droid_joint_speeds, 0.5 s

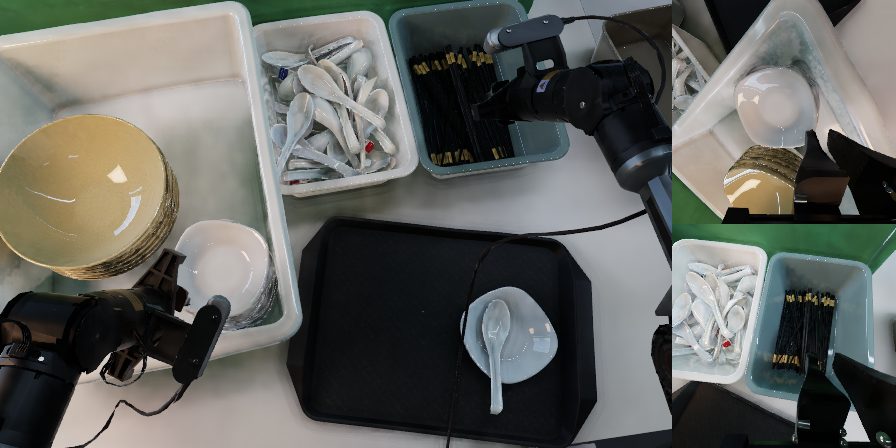R joints 0 111 -96 5 47 -10, 509 -266 170, 53 9 -84, 17 -98 1, 27. L joints -17 78 -62 -6 62 109, 276 190 163, 23 -16 -96, -81 52 -28, 17. Camera 132 18 793, 34 -5 -94, -13 -99 0

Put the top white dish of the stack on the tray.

[0.00, 0.00, 0.00, 0.00, 0.00, 0.00, 0.72, 0.00, 0.00, 0.01, 0.00, -0.01, -0.01, 0.83]
